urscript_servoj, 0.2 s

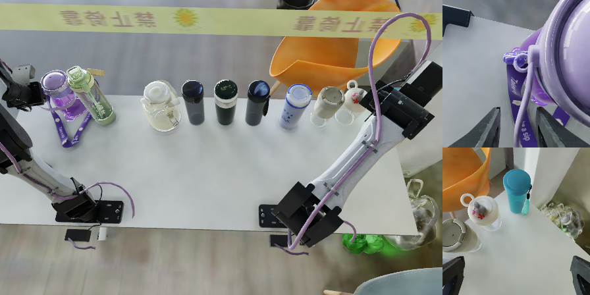R joints -44 64 76 -58 0 0, 216 -518 328, 51 -48 -72, -69 -73 0, 88. L joints 35 99 72 -40 10 20, 346 519 136, 42 8 -91, 22 -98 2, 28. Camera -177 -99 926, 42 1 -91, 3 -100 0
servoj([-0.7681, 1.1133, 1.3255, -1.0102, -0.0065, -0.0054]) # right
rq_move(3) # right
servoj([0.6145, 1.7353, 1.2637, -0.6956, 0.1762, 0.3505]) # left
rq_move(175) # left

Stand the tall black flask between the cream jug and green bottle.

rq_move(0) # right
servoj([0.6131, 1.7115, 1.3835, -0.8511, 0.1537, 0.3381]) # left
rq_move(177) # left
